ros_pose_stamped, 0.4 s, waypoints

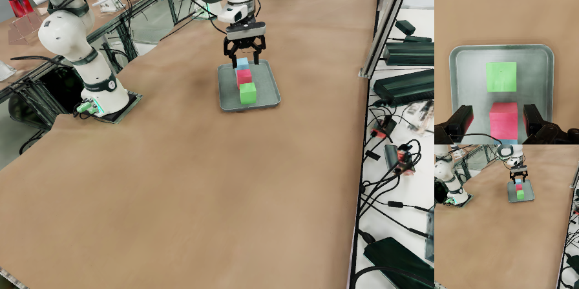R 542 241 145, 2 0 -100, -89 -46 -2, 64. Camera 838 -534 642, -35 56 -75, 90 41 -12
pose: {position: {x: 0.5425, y: 0.2412, z: 0.1455}, orientation: {x: -0.854, y: 0.521, z: -0.008, w: 0.005}}
gripper: {position: 0.0638}

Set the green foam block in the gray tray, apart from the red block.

pose: {position: {x: 0.5100, y: 0.3026, z: 0.1846}, orientation: {x: -0.853, y: 0.522, z: -0.002, w: -0.002}}
